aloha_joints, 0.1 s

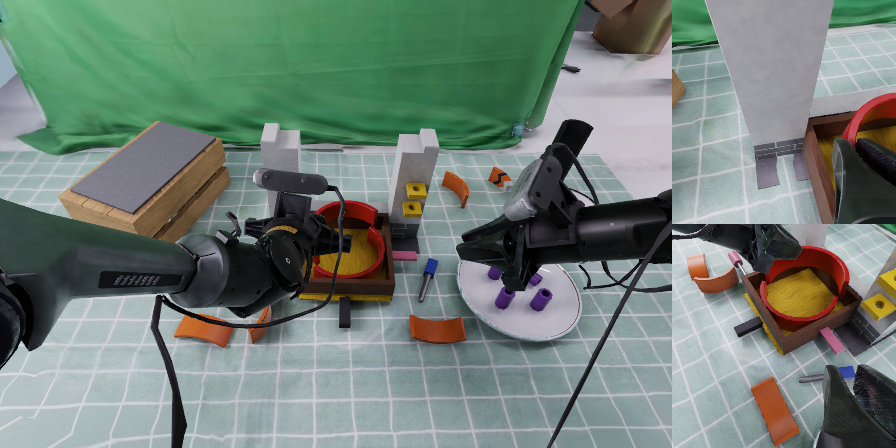R joints -2 92 -47 65 41 -109, 341 -150 134, 39 67 -63, 86 -51 -1, 15. L joints -42 109 -55 -58 -30 40, 424 57 83, 83 -17 -53, -20 -98 0, 8. Camera 12 29 517, 69 -2 -73, 1 -100 3
[-0.728, 1.910, -0.962, -1.020, -0.517, 0.699, 0.08, -0.041, 1.607, -0.826, 1.143, 0.710, -1.895, 0.15]

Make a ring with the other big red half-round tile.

[-0.771, 1.920, -0.935, -0.992, -0.638, 0.667, 0.00, -0.041, 1.607, -0.826, 1.143, 0.710, -1.895, 0.15]
